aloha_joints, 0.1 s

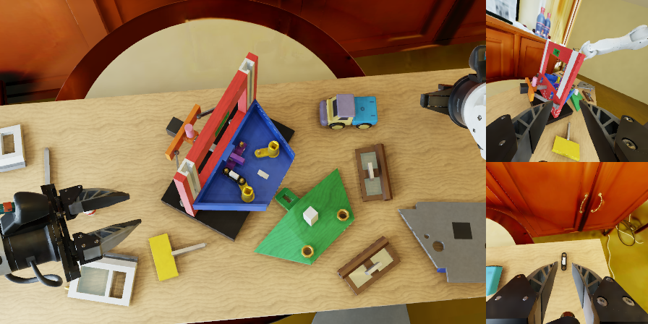R joints -68 -43 40 -67 76 24 -21, 462 -369 120, 50 -8 -86, -14 -99 1, 23. L joints 80 -44 -44 -59 -51 -20 -67, 314 151 213, 20 -95 -22, -90 -27 35, 43. Camera 110 14 1064, 29 -4 -96, -12 -99 0
[1.390, -0.768, -0.771, -1.035, -0.881, -0.343, -1.163, 0.54, -1.192, -0.758, 0.696, -1.164, 1.323, 0.422, -0.373, 0.29]

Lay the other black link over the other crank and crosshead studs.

[1.390, -0.768, -0.771, -1.035, -0.881, -0.343, -1.163, 0.54, -1.161, -0.807, 0.677, -1.075, 1.293, 0.412, -0.332, 0.29]
